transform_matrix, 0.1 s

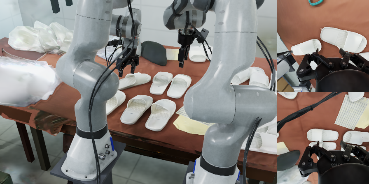R 584 31 160, 0 0 -100, -100 0 0, 88. L 486 306 89, -17 7 -98, 92 -34 -19, 88. Camera -693 -231 792, 79 31 -53, 37 -93 -1
right matrix: 0.004 -1.000 -0.004 0.584 -1.000 -0.004 0.003 0.031 -0.003 0.004 -1.000 0.160; gripper: 0.088
left matrix: 0.343 0.923 -0.173 0.486 0.939 -0.336 0.068 0.306 0.005 -0.185 -0.983 0.089; gripper: 0.088

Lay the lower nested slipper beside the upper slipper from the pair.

left matrix: 0.391 0.906 -0.158 0.519 0.920 -0.386 0.063 0.303 -0.004 -0.170 -0.985 0.088; gripper: 0.087
